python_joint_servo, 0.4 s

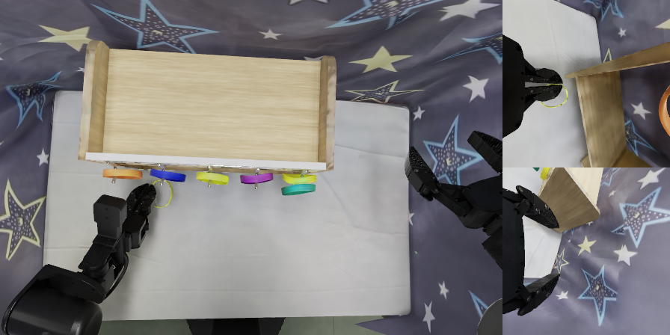R joints 22 -13 -31 -153 1 72 45, 374 -343 346, 79 20 -58, 25 -97 1, 105. L joints 38 22 -5 -126 16 41 5, 278 221 85, 62 -14 -77, -22 -97 0, 3. Camera 292 -1 852, 6 -4 -100, 0 -100 4
right.servo_j([0.387, -0.220, -0.550, -2.677, 0.014, 1.252, 0.791])
right.gripper.move(0.105)
left.servo_j([0.657, 0.391, -0.082, -2.195, 0.285, 0.711, 0.080])
left.gripper.move(0.003)

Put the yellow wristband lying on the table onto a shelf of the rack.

left.servo_j([0.686, 0.419, -0.033, -2.239, 0.308, 0.735, 0.063])
left.gripper.move(0.000)
